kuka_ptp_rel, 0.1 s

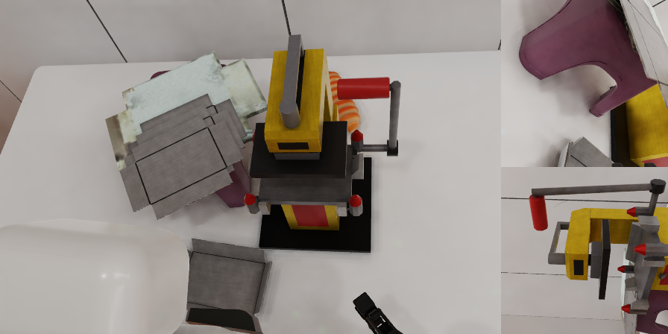R joints -25 86 -154 -62 17 -85 87, 163 -179 199, 76 64 5, 7 -1 -100, 34. L joints 23 -80 -40 -105 -5 -11 100, 242 147 107, 67 -56 -50, 8 -61 79, 22. Camera -1 -197 859, 46 24 -85, 12 -97 -21

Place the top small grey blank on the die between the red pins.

R: GRIP(33.6)
L: PTP_REL {A1 3.04, A2 -5.14, A3 -0.46, A4 3.96, A5 -0.46, A6 -5.55, A7 1.22}
L: GRIP(22.4)
